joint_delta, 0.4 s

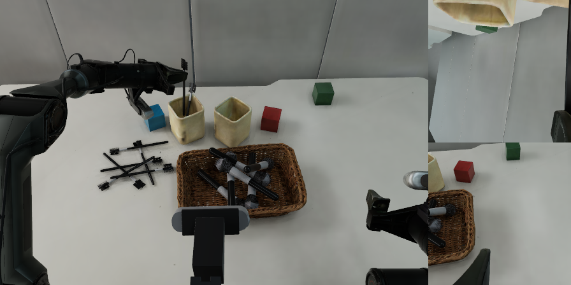R joints 0 -1 -30 -2 64 3, 108 -320 288, 86 -4 -51, -8 -100 -5, 101. L joints -8 129 -97 -85 48 -80, 537 63 202, 44 -82 -37, 84 52 -15, 4. Camera -240 -1 834, 66 -2 -75, -3 -100 0

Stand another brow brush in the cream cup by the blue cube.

L498543516453498566496
